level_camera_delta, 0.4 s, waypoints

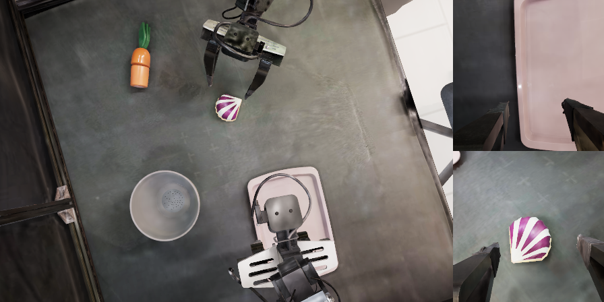R 3 686 162, -27 63 -73, -94 -1 35, 65. L 83 652 -127, -6 98 20, 98 2 21, 46. Camera 745, 0 100 6, 100 0 0

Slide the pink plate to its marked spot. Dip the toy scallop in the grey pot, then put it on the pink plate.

R502499499500499500500 L493508502491500495499
